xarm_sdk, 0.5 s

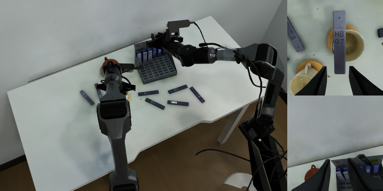R 473 -68 281, 93 5 -36, -4 -97 -25, 26. L 402 158 85, 16 -8 -98, -48 -88 -1, 31. Camera -250 365 1123, 48 -25 -84, -46 -89 0
right.set_servo_cartesian([472.9, -68.4, 280.8, -145.3, -63.9, -34.5])
right.set_gripper_position(220)
left.set_servo_cartesian([402.3, 158.2, 85.4, -179.5, -10.3, -28.6])
left.set_gripper_position(263)

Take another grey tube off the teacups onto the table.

right.set_servo_cartesian([471.4, -71.1, 299.4, -141.5, -65.1, -38.8])
right.set_gripper_position(212)
left.set_servo_cartesian([400.4, 155.8, 77.9, -179.7, -10.0, -28.9])
left.set_gripper_position(265)
